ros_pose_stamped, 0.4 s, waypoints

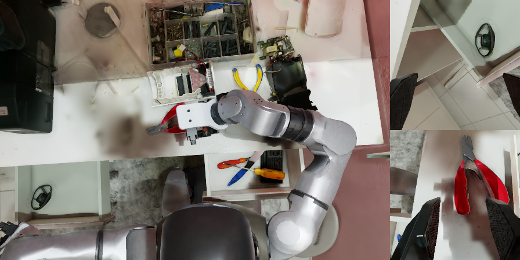R 235 35 70, -6 64 -76, 99 10 0, 41. L 20 487 48, 51 37 -78, -61 -48 -63, 81. Camera 151 -6 703, 11 5 -99, -6 -100 -5
right_pose: {position: {x: 0.2345, y: 0.0353, z: 0.0696}, orientation: {x: -0.629, y: -0.697, z: -0.232, w: 0.255}}
right_gripper: {position: 0.0413}
left_pose: {position: {x: 0.0203, y: 0.4868, z: 0.0476}, orientation: {x: -0.847, y: 0.412, z: -0.157, w: 0.296}}
left_gripper: {position: 0.0810}

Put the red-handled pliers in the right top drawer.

right_pose: {position: {x: 0.2324, y: 0.0406, z: 0.0731}, orientation: {x: -0.618, y: -0.706, z: -0.233, w: 0.254}}
right_gripper: {position: 0.0424}
left_pose: {position: {x: 0.0203, y: 0.4869, z: 0.0475}, orientation: {x: -0.847, y: 0.412, z: -0.156, w: 0.296}}
left_gripper: {position: 0.0822}
